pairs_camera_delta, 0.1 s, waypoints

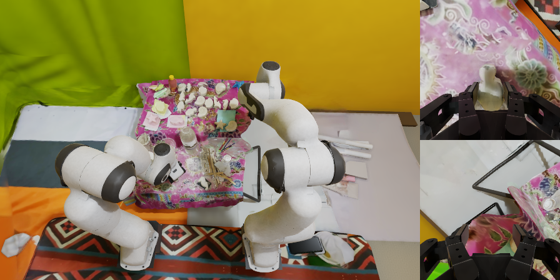R 241 -138 1197, 0 48 88, -67 65 -35, 62. L -204 196 1263, -1 48 88, -74 59 -33, 37. Camera 1231, 0 -48 -88

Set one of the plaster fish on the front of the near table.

R: position x=+1 y=+0 z=+0 rotation rx=-0.1 ry=-0.1 rz=+0.0 grip=-1 | L: position x=+0 y=+1 z=+4 rotation rx=+0.2 ry=+0.1 rz=+0.0 grip=-37
